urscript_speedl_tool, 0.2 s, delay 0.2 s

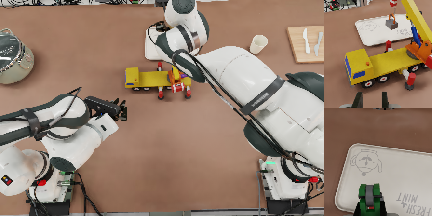R 22 788 675, -10 87 48, 98 2 18, 23. L -181 801 323, 29 58 76, 94 -2 -35, 27. Camera 1033, -1 94 35, 100 1 0

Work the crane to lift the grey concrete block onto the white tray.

speedl(in_tool([0.003, 0.031, 0.085, -0.06, -0.37, 0.15]), a=5) # right
rq_move(254) # right
speedl(in_tool([0.000, 0.000, 0.000, 0.00, 0.00, 0.00]), a=5) # left
rq_move(180) # left
